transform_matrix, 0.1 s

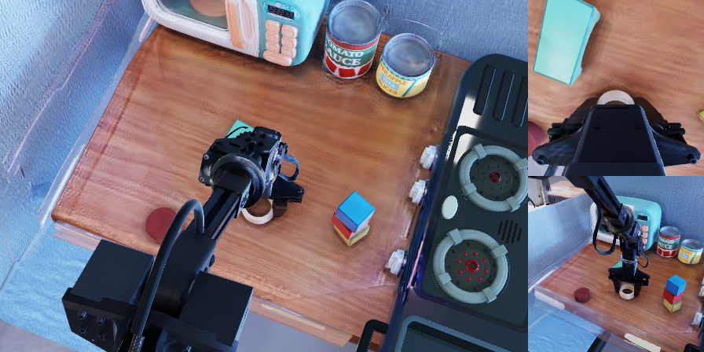R 321 26 18, 0 0 -100, 26 -97 0, 41. Camera 87 -78 781, 33 13 -94, 38 -92 0
matrix: 0.967 0.255 0.005 0.321 0.255 -0.967 0.002 0.026 0.005 -0.001 -1.000 0.018; gripper: 0.041

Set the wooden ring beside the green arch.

matrix: 0.970 0.244 0.000 0.320 0.244 -0.970 0.001 0.024 0.000 -0.002 -1.000 0.017; gripper: 0.000
